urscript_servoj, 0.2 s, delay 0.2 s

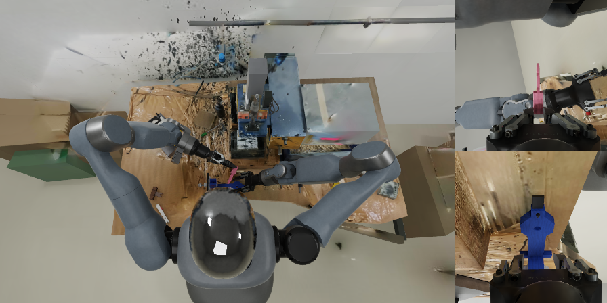R joints -138 -41 59 118 -125 -7 9, 279 -33 58, 1 74 -68, -100 0 -1, 46. L joints -70 -71 139 -107 34 -25 -64, 302 -33 278, -35 -87 -34, 21 28 -94, 16. Camera -16 -15 1283, 36 1 -93, -1 -100 -1
servoj([-2.4126, -0.7179, 1.0263, 2.0667, -2.1746, -0.1307, 0.1558]) # right
rq_move(140) # right
servoj([-1.2255, -1.2377, 2.4218, -1.8760, 0.5968, -0.4362, -1.1147]) # left
rq_move(216) # left

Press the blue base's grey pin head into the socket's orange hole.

servoj([-2.4301, -0.7545, 1.0369, 2.0684, -2.1526, -0.0864, 0.1218]) # right
rq_move(138) # right
rq_move(255) # left
